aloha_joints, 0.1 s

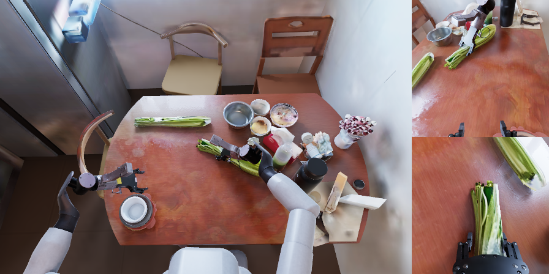R joints 71 25 -95 -49 51 16 26, 638 -97 37, 46 47 -75, 85 -48 21, 54. L joints -44 73 49 -89 -37 11 -62, 450 260 171, 25 -68 -68, -96 -25 -11, 70. Camera 53 -20 1241, 49 -1 -87, -5 -100 -2
[-0.761, 1.269, 0.861, -1.553, -0.638, 0.198, -1.084, 0.99, 1.237, 0.430, -1.666, -0.863, 0.883, 0.287, 0.462, 0.77]

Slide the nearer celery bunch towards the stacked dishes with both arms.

[-0.776, 1.242, 0.864, -1.555, -0.606, 0.193, -1.084, 1.00, 1.239, 0.443, -1.674, -0.908, 0.877, 0.291, 0.465, 0.20]
